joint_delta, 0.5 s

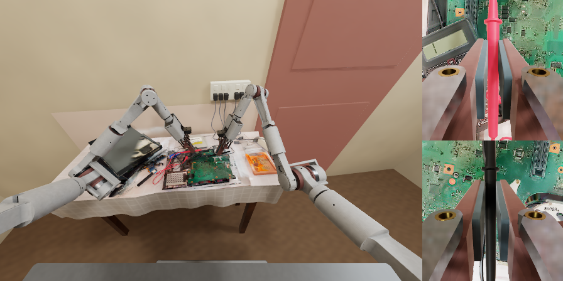R joints 164 -102 -95 -49 28 122 -79, 620 -36 83, -11 36 -92, 96 28 -1, 7. L joints -143 -85 134 -96 -55 104 16, 617 93 106, 8 -39 -92, -98 -18 -1, 7. Torso joints 355. Base. Head 0 39. Camera 110 0 579, 77 0 -64, 0 -100 0

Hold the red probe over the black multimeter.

R495500500496500500500493 L516491517468512503469493 B500500500
